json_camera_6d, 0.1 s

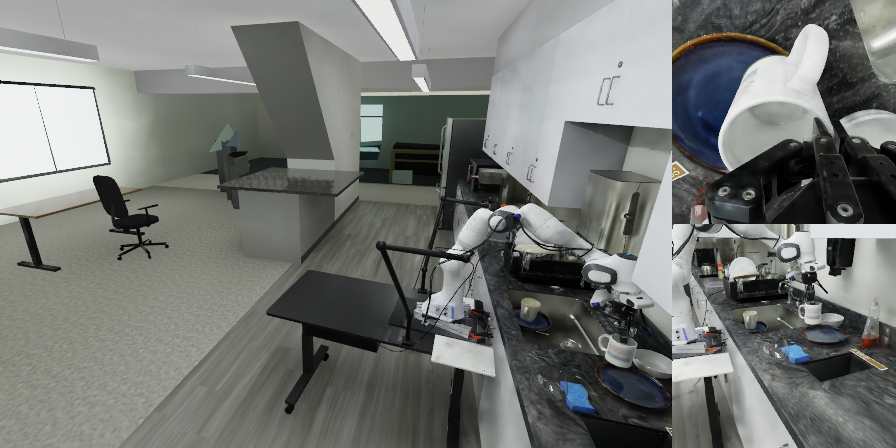R 1135 454 1320, 13 97 20, 72 -23 65, 7. Camera 1137, 0 -95 -32
{"arm": {"position": [1.135, 0.454, 1.320], "rotation": [-0.680, -0.062, 0.731, 0.722, -0.235, 0.651], "gripper": 0.007}}

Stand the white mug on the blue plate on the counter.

{"arm": {"position": [1.138, 0.487, 1.280], "rotation": [-0.683, -0.062, 0.727, 0.720, -0.225, 0.657], "gripper": 0.001}}
